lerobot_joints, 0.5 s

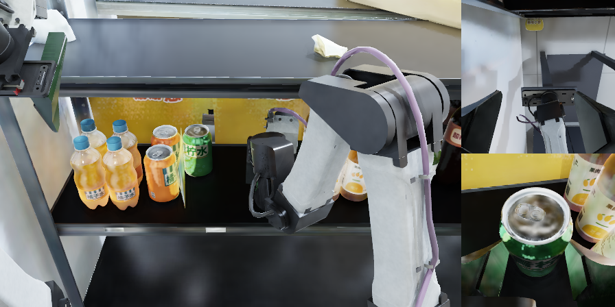R joints 31 112 34 64 40 8, 417 -103 63, 97 -17 -17, -17 -98 2, 66. L joints 16 71 99 -93 8 16, 190 272 308, 44 -2 -90, -2 -100 1, 87. Camera -246 -4 566, 81 0 -58, 0 -100 0
{"right_j1.pos": 31.1, "right_j2.pos": 112.1, "right_j3.pos": 34.3, "right_j4.pos": 64.4, "right_j5.pos": 40.3, "right_j6.pos": 7.8, "right_grip.pos": 75, "left_j1.pos": 16.3, "left_j2.pos": 71.1, "left_j3.pos": 99.0, "left_j4.pos": -93.0, "left_j5.pos": 8.2, "left_j6.pos": 15.8, "left_grip.pos": 100}

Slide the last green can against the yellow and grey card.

{"right_j1.pos": 32.0, "right_j2.pos": 107.6, "right_j3.pos": 32.6, "right_j4.pos": 63.0, "right_j5.pos": 33.2, "right_j6.pos": 5.7, "right_grip.pos": 60, "left_j1.pos": 16.3, "left_j2.pos": 71.1, "left_j3.pos": 99.0, "left_j4.pos": -93.0, "left_j5.pos": 8.2, "left_j6.pos": 15.8, "left_grip.pos": 100}
